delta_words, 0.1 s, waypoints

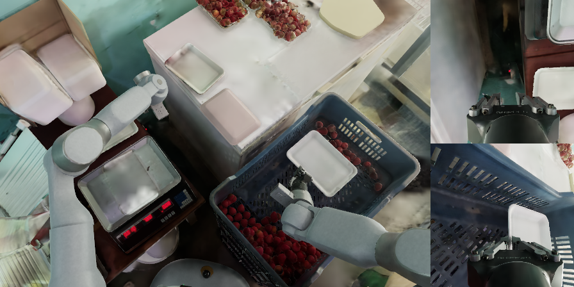R 294 1066 323, 24 66 72, 53 -71 47, 6. L -265 1156 601, -20 95 26, -83 -2 -56, 29. Camera 1283, 0 93 36, 100 0 0

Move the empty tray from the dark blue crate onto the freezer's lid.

R right 0 tipleft 1 close 2 L left 22 down 25 near 14 tipnear 1 cw 1 tipleft 9 open 1
